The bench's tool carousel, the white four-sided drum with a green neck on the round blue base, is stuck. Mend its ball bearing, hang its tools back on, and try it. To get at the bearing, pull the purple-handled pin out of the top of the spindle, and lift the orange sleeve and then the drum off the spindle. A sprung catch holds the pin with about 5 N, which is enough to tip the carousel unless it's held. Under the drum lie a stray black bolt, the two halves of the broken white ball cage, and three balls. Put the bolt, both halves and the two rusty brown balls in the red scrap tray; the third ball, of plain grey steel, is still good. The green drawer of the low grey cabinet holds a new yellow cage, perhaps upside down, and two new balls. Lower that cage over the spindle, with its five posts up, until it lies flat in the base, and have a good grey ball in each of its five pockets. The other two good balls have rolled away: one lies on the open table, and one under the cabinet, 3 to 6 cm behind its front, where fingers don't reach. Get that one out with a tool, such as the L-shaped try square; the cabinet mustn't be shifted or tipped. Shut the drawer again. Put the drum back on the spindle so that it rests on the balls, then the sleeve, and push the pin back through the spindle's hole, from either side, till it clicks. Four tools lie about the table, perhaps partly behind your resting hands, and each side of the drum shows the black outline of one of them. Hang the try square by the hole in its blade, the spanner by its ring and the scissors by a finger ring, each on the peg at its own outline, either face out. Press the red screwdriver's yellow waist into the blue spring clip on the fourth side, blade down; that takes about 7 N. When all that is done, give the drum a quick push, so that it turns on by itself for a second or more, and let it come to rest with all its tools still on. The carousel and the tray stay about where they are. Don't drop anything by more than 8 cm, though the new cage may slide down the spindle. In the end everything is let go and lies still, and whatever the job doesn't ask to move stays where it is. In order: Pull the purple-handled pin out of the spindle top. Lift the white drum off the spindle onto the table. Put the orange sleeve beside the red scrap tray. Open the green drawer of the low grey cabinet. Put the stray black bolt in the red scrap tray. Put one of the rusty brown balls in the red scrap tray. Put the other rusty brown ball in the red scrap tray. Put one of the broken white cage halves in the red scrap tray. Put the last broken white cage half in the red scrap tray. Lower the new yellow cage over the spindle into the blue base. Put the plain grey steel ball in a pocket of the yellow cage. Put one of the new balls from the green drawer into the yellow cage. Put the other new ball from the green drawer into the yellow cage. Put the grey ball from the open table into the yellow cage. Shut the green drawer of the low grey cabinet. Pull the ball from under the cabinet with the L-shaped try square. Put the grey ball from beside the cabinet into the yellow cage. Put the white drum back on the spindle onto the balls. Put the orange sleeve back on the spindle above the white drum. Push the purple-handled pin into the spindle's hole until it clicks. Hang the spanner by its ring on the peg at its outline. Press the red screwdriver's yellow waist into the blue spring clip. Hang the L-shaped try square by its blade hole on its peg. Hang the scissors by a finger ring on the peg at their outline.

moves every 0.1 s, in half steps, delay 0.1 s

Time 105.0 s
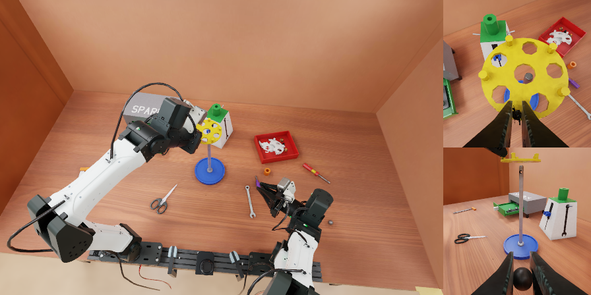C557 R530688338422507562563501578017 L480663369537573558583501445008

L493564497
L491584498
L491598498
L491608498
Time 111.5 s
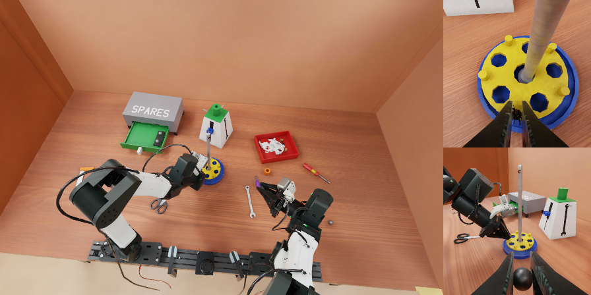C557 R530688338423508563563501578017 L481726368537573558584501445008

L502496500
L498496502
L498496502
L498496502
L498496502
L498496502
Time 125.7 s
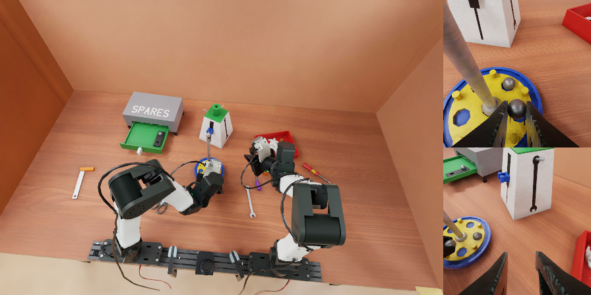C557 R525706379443547567577501564027 L495723370524550583596502472017

L504490507
L505490505
L507490503
L505492503
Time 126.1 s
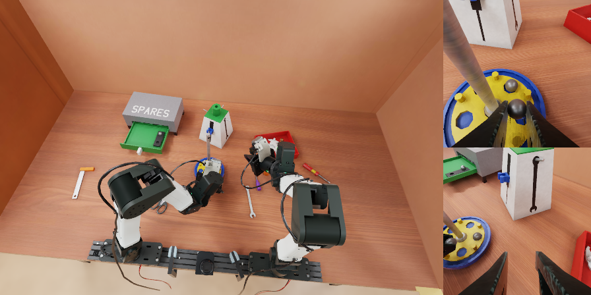C557 R525705379443547567577501564027 L495723371523550584596503472017

L505492503
L505492503
L505492503
L505492503
L502492502
L502494502
L502496502
L502496502
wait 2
L517502504503500495490
L535508511504500491490
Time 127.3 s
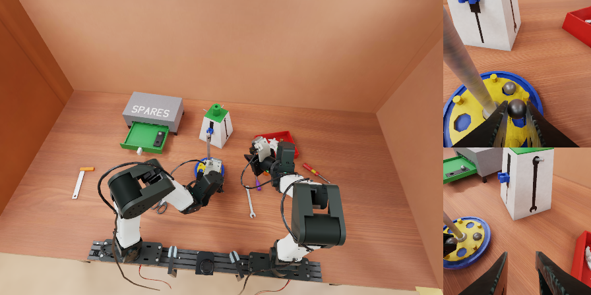C557 R525705380443547567577501564027 L496721372525548584596501472017

L516538501500500498490
L486576484490500510490
L475574479489500515490
L479558478490500512490
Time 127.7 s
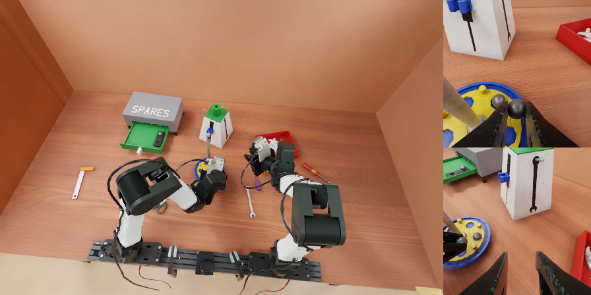C557 R525705380443547567577501564027 L499722374526545585596498472017

L483546479492500510490
L484542481492500510490
L482542481492500510490
L482542481492500510490
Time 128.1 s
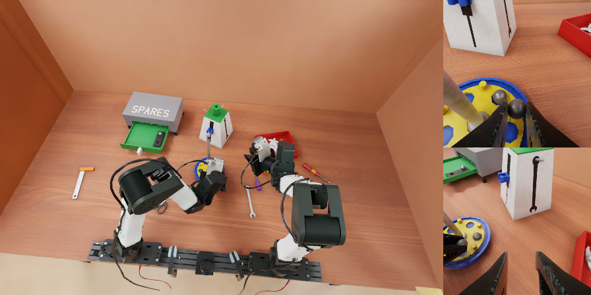C557 R525706380443547567577501564027 L498724373526546585596499472017

L484536483493500508490
L492520490
L495510495
L495510495
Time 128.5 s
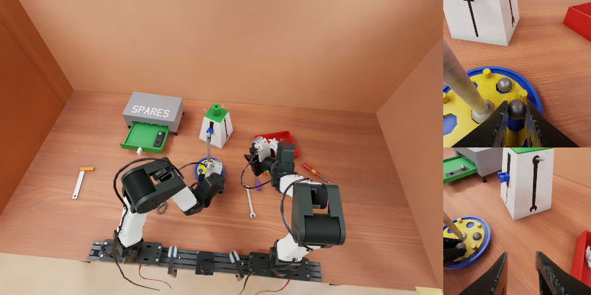C557 R525706379443547567577501564027 L497727372524548584596501472017

L497510495
L497510495
L497510495
L497510495
L497510495
L497510495
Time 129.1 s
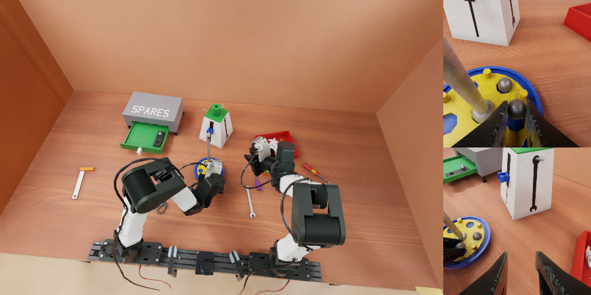C557 R525706379443547567577501564027 L497727372524548585596500472017

L498504492
L497500488
L500500490
L500498492
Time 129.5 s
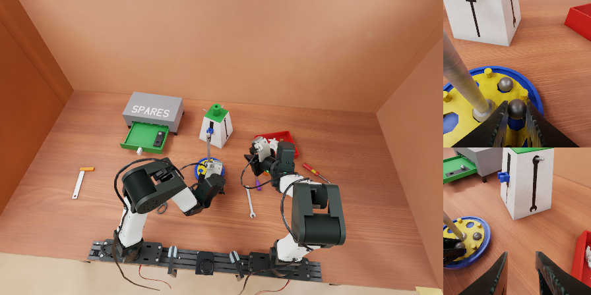C557 R525706379443547567577501564027 L496727372523547585596501473017

L501498494
L501498494
L501498494
L501498494
L501498494
L501498494
L501498494498502500514
L501498494498502500512
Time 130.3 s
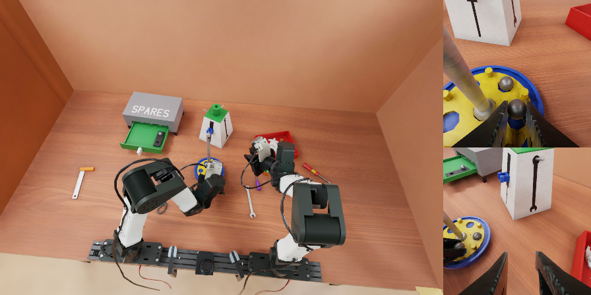C557 R525706380443547567577501564027 L496727372523547585596501473018

L501498494498502500508
L505486503
L507486503
L505486503
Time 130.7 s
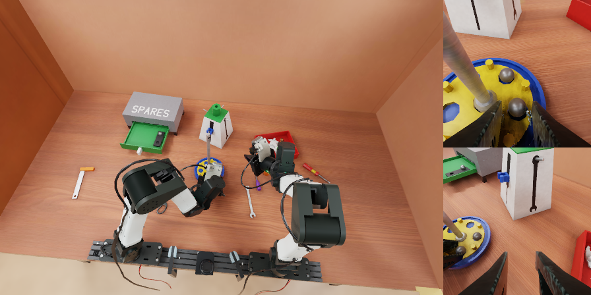C557 R525706380443547567577501564027 L496729370522550584596503473028

L512462508503502495500
L517438513505500493500
L504438501503500495500
L492442493503500497500
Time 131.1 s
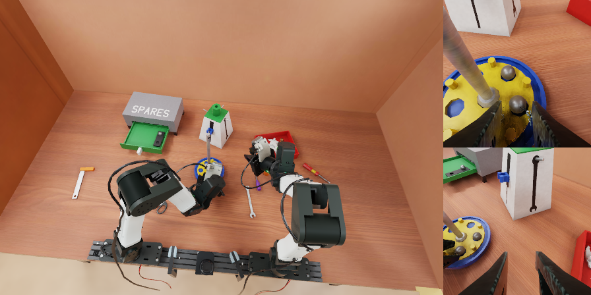C557 R525706380443547567577501564027 L495728369522553582596505472028

L477456476502502500500
L463472459499504504500
L449476474496508509500
L440470498494510509500
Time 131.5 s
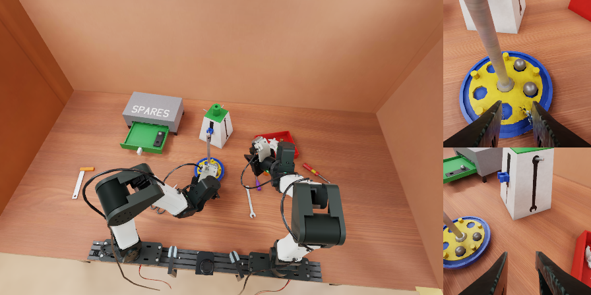C557 R525706380443547567577501564027 L488724363521557580595508470028

L433450549492516510500
L425432592490520512500
L421440611483532514500
L430444621480544512500
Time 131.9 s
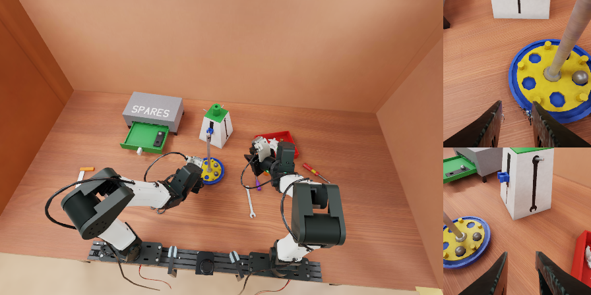C557 R525706380443547567577501564027 L471721369515568571594514468028

L433444627482552504505
L436442630487556497505
L436446630494556489500
L434444633503554483500
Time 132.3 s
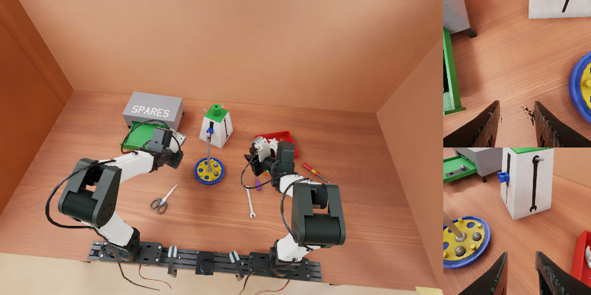C557 R525706380443547567577501564027 L452717387520582554588509454032

L430444633511548477500
L426446632517542476500
L438456613520534479500
L449464597523528483500
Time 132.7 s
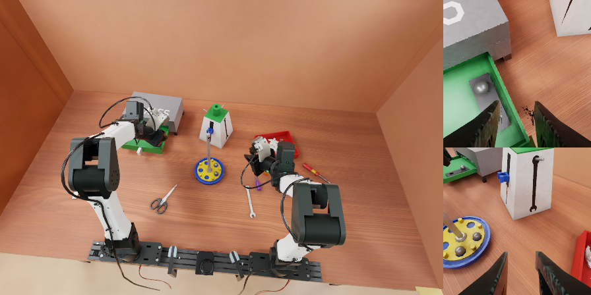C557 R525706380443547567577501564027 L437713406536581546580498440032

L476486562520522490500
L492504539517516494500
L499504525514510497500
L498498521510506498500
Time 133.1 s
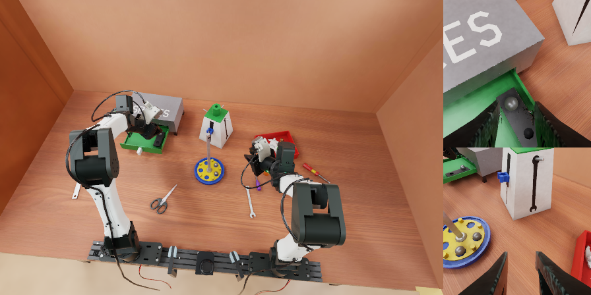C557 R525706380443547567577501564027 L433713414544576547575497434032

L497498515508504498500
L495498515508504498500
L495498515506504499500
L495498515506502499500
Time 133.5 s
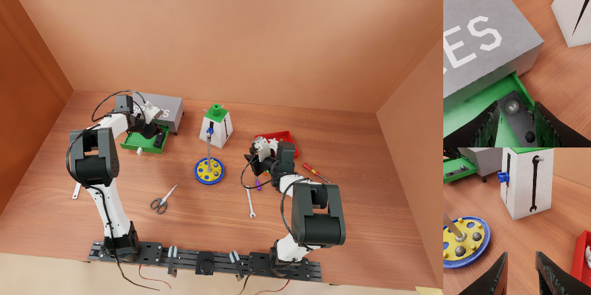C557 R525706380443547567577501564027 L434713414545575547574498433032

L493496514
L493490514506500499500
L494490509
L498490509
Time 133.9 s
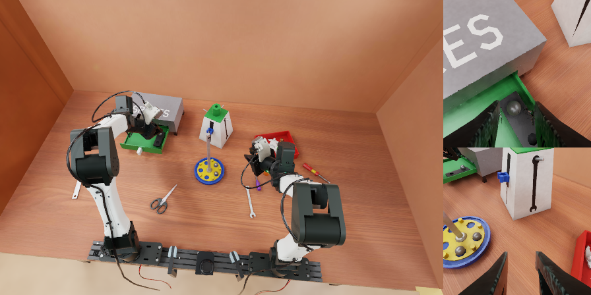C557 R525706380443547567577501564027 L433714415546574548573498432032

L499494506
L501496504
hold
hold
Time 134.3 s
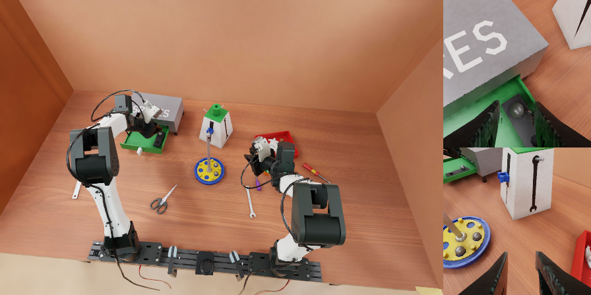C557 R525706380443547567577501564027 L433713416547574549573499432032

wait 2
L500514502
L500530502
L502544498
L504554489
L506554480492500500500
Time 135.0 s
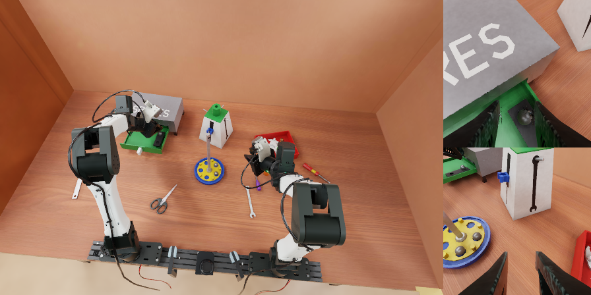C557 R525706380443547567577501564027 L433715419546572552573502432032

L505550476490500500500
L506538478492500500500
L506528480492500500500
L506524478492500500500
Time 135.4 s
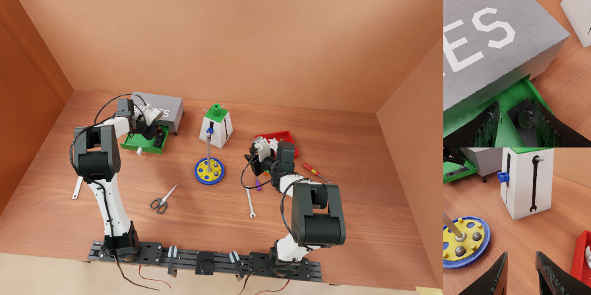C557 R525706380443547567577501564027 L433719419546572551573502432032

L506524478492500500500
L506524478492500500500
L506524478492500500500
L505518485494500499500
L504510491
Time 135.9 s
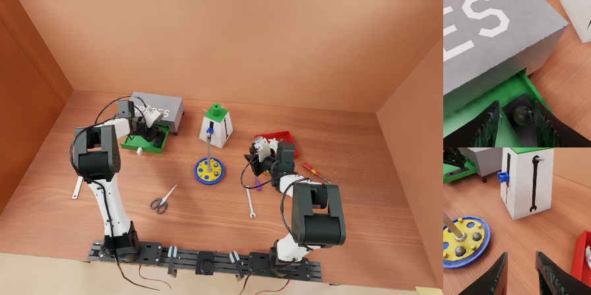C557 R525706380443547567577501564027 L433721417546573550573500432032

L503506495
L502502498
hold
hold
L500502498498500500476
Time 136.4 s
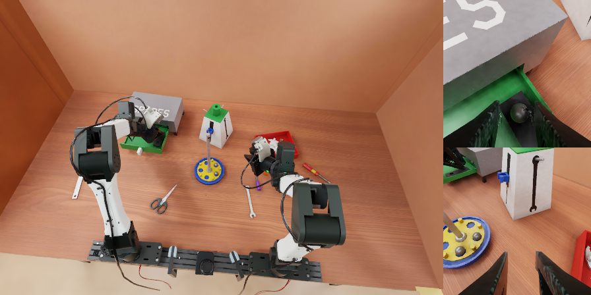C557 R525706380443547567577501564027 L433721416547574549573499432032

L500502498500500500476
L498502500500500502490
L498500500500498502493
L498500500500498502493
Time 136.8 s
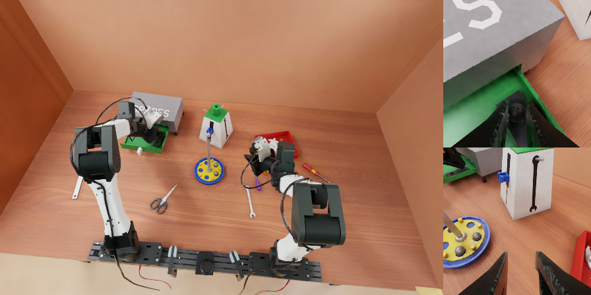C557 R525706380443547567577501564027 L433722416547574549573499432016

L496500501500498502493
L496460511507498503490
L494418522513498503490
L504416499509504502490
L514414479508508500490
L546416445513526495490
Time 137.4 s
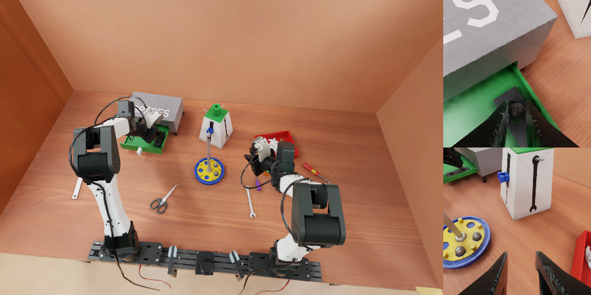C557 R525706380443547567577501564027 L433719414547576546573496432016

L575424408517542492490
L605438377517562484490
L619442368520576479490
L625448367523582473490
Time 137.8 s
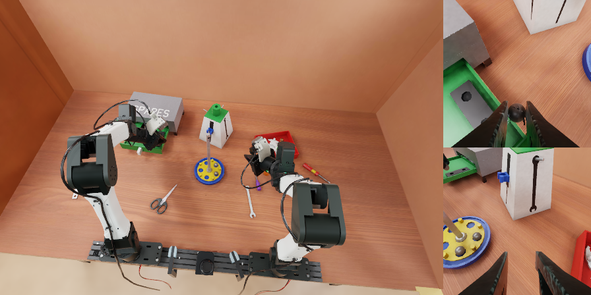C557 R525706380443547567577501564027 L443714397556574536560494420016

L628450371526586468490
L636468381525584464490
L640484390524578460490
L641498415520566461490
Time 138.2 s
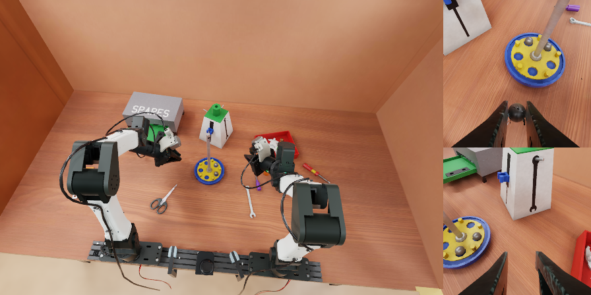C557 R525706380443547567577501564027 L463714376575566510521491403016

L638510438514554462490
L612518458508538470490
L584520464501526475490
L548520477496514482490
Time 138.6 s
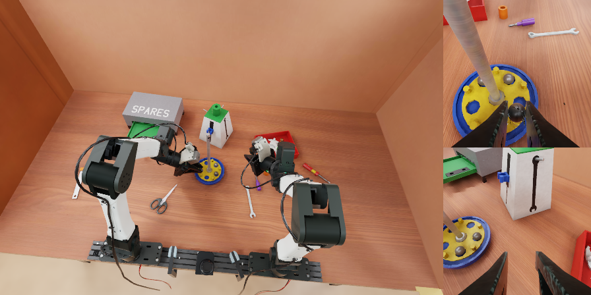C557 R525706380443547567577501564027 L484719366583555493492500400016

L528526486493508485490
L514514491494504489490
L510498490494504489490
L511484494498504490490
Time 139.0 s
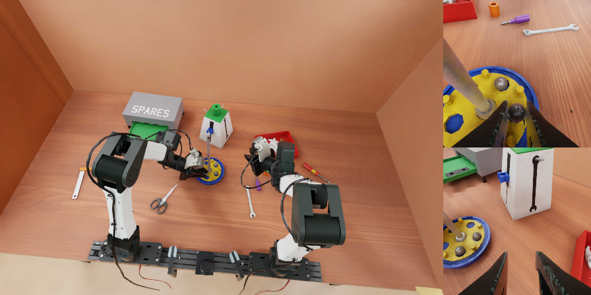C557 R525706380443547567577501564027 L487725365584553490489499401016

L511482496498504490490
L511482496498504490490
L511482496498504490490
L509484496498502492490
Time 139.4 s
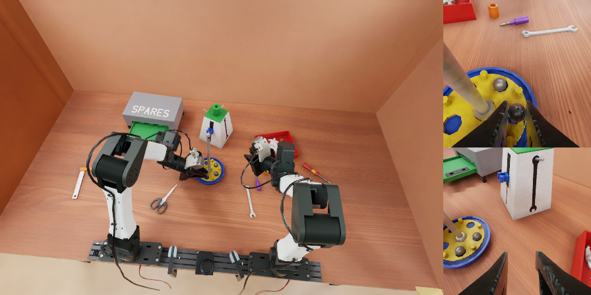C557 R525706380443547567577501564027 L487724365585552489488499401016

L508488498499502494490
L504492501
L502494502
L501496504
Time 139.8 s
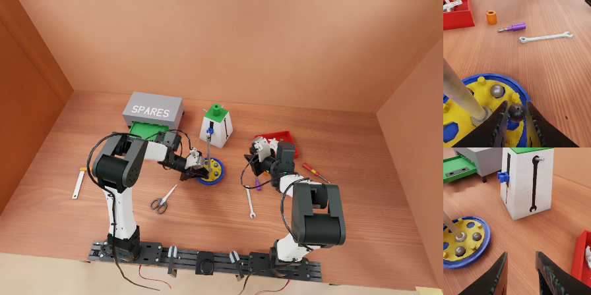C557 R525706380443547567577501564027 L488723364586549488487498401016

L501498504
L501498504
L501498504
L501498504
L501498504
L501498504
hold
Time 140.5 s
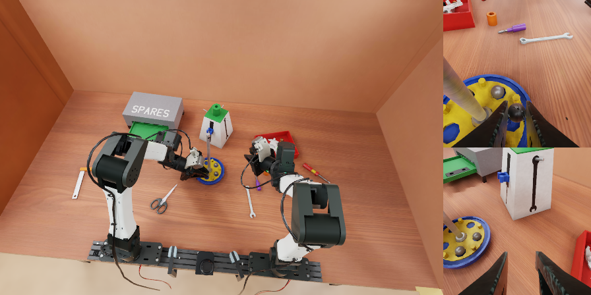C557 R525706380443547567577501564027 L488723364587549488487498401016

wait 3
L497514503
L493526506
L493534504
L495536503
L496524501
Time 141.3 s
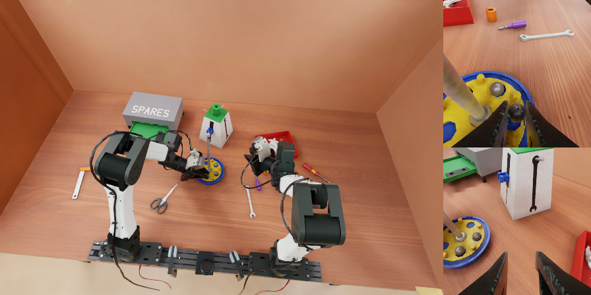C557 R525706380443547567577501564027 L489725364586549487487497401016

L496516499
L494512499
L494512499
L496510499
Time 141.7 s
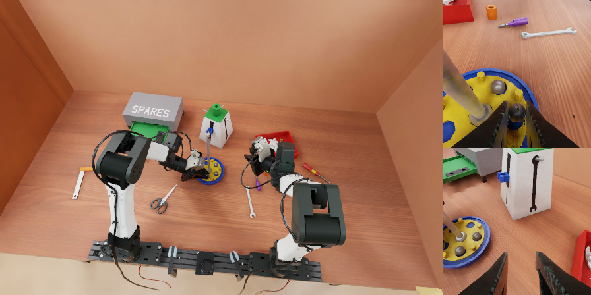C557 R525706380443547567577501564027 L489726364586549487487497401016

L496508499
L495506497
L495506497
L497504497
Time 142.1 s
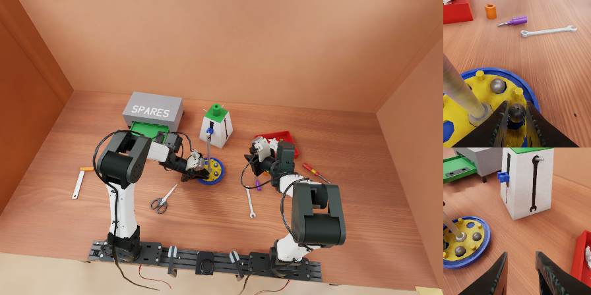C557 R525706380443547567577501564027 L489727364586549487486499401016

L497504497
L495504497
L497504497
L498502498
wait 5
R527502482498510498500 L498502498500500500514
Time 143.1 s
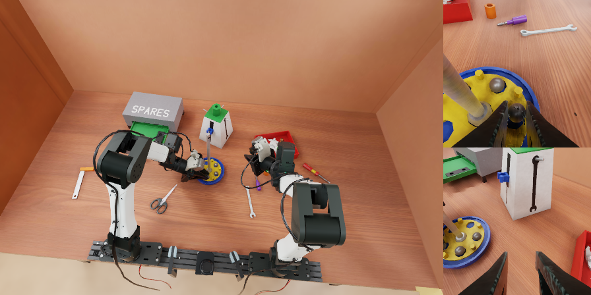C557 R525706380443547567577501564027 L488727364586549487486499401016

R552506466495518497500 L498502498500500500512
R592510433489534494500 L503468512506500499508
R614512412484546493500 L510432527514500497500
R629512405484558491506 L505414525516500497500
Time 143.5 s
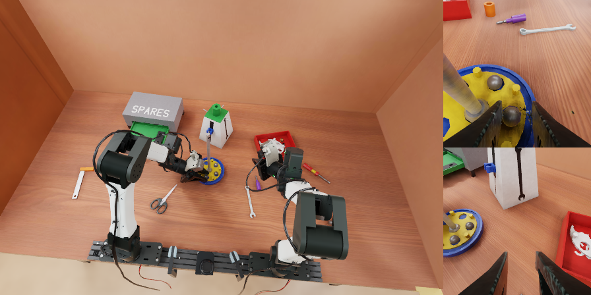C557 R536707373453551572584503554027 L488728363586549487487497401028

R631514405482564492506 L502402526520500496500
R633520404478572492507 L489432506511488514500
R633522402476576493500 L479464486503476532500
R640508409476580495505 L475480479498454547500
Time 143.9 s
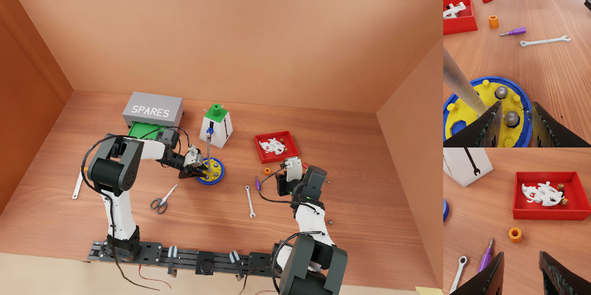C557 R558707357482561577598503520036 L486718363585552490490499401028

R647494413478580494500 L474486485495436554500
R645506412477578499500 L481486496497436544500
R643510412475574499500 L479488507497438533500
R637520405476566503500 L482496510496456521500
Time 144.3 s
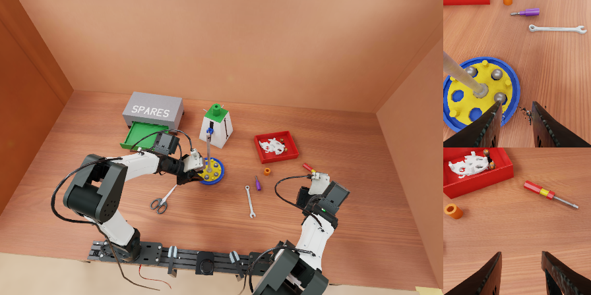C557 R582709341516572568597502475039 L483716359572569509514498401028

R633526404478560505500 L488496513499472513500
R603544417480546504500 L497490513504486507500
R575556431484530503500 L502486510507492503500
R543552460492516500500 L506484507506496501500
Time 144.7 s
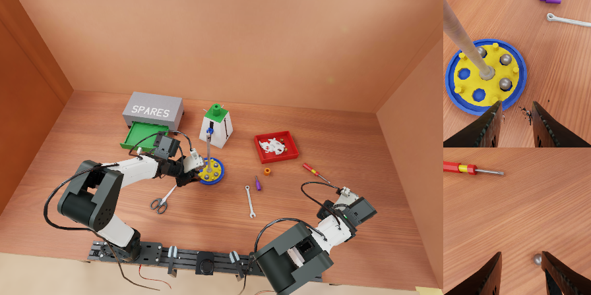C557 R602716326532581550582502443039 L480718360564575516529496404028

R516556478494506499500 L507482505508498500500
R492544490 L507484505506500501500
R483534487495500505500 L503488503
R486518491 L501494504
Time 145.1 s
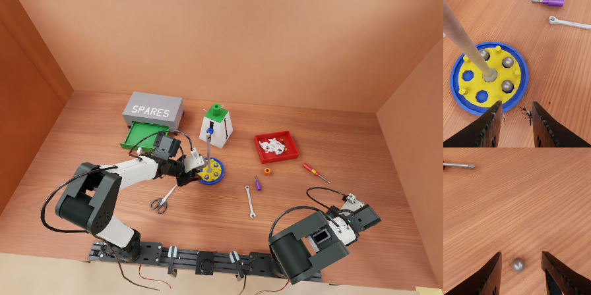C557 R607722323536581547579500439039 L480716360564575519530498405028

R488514492 L503494503
R488514492 L502494502
R488514492 L502494502
R492510493 L500496502
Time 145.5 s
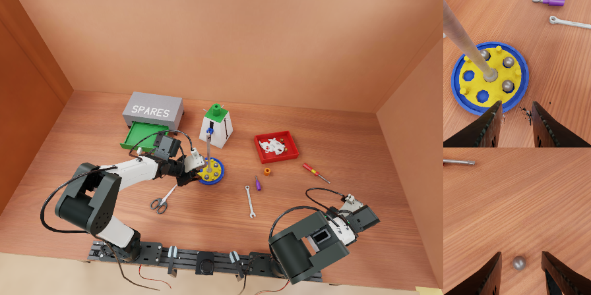C557 R607723323536581546579500439039 L480716360563575519530499405028

R495506497 L502496502
L503496503
L503496503
L501496504
